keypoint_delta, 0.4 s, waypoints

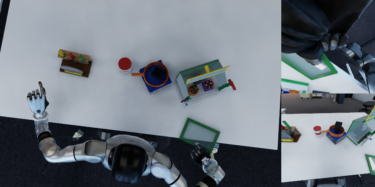R 263 1459 -24, -50 0 87, 0 -100 0, 6, tips -8 -88 129, -10 -105 127, 0 -81 80, 14 -82 76, 29 -85 72. L -445 1323 224, -9 26 96, 10 -96 26, 53, tips -11 59 137, -13 125 133, -1 80 80, 14 84 74, 31 84 74. Camera 1461, 0 99 15, 100 0 0

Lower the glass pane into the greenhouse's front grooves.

R499490501499494500499505500 L500500500500505499500496501t500500500r500500500
